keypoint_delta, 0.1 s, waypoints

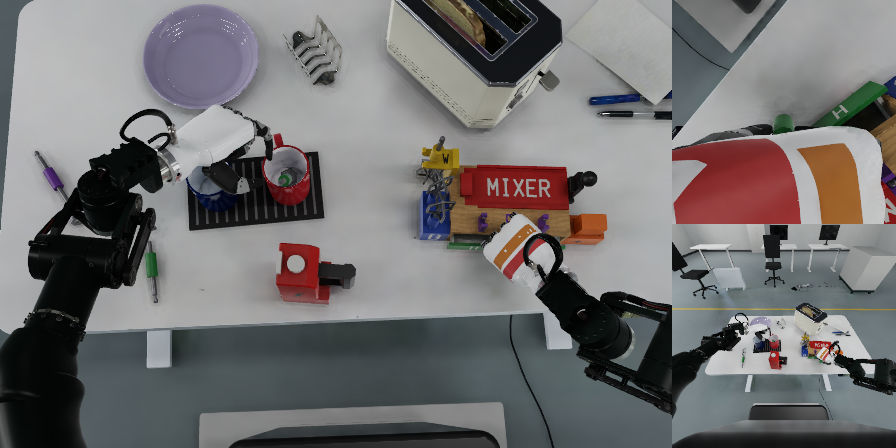R 266 1044 221, 0 100 0, -73 0 69, 19, tips -50 110 195, -57 152 213, -55 106 159, -75 108 152, -96 111 146. L -105 945 341, 75 61 -25, 35 -4 94, 30, tips 34 110 188, 39 174 197, 42 129 142, 58 138 132, 77 146 123. Camera 1075, 0 97 26, 100 0 0

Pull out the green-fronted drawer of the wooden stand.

R500500476492500505507500491t500500500i500500500 L500500500498500496502500504t500501500i500500500r500500500
